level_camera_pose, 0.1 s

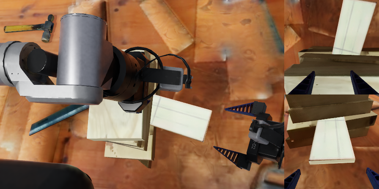R 44 766 127, -88 34 32, 34 0 94, 102. L -122 621 203, 20 97 15, -12 18 -98, 56. Camera 891, -21 94 28, 98 22 0
R511691282412534532534500594102 L469655301520597515488518402056

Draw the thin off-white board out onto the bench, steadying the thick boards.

R509692282412534532534500594103 L470657301518597515488517402055
